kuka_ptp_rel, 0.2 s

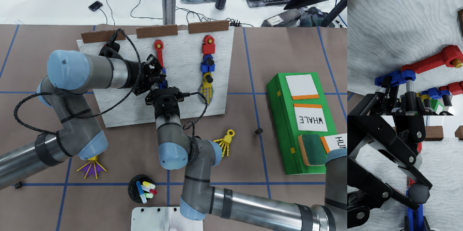R joints 16 -47 80 -52 37 60, 549 12 172, 92 11 -38, 11 -99 -1, 24. L joints -37 -126 -97 -132 -103 -120, 534 18 250, 38 -57 -72, 52 -52 68, 21. Camera 199 -14 797, 34 -2 -94, -1 -100 2

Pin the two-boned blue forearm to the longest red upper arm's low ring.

R: GRIP(8.1)
L: PTP_REL {A1 -0.19, A2 -0.17, A3 0.73, A4 -0.56, A5 -0.18, A6 0.02}
L: GRIP(5.2)
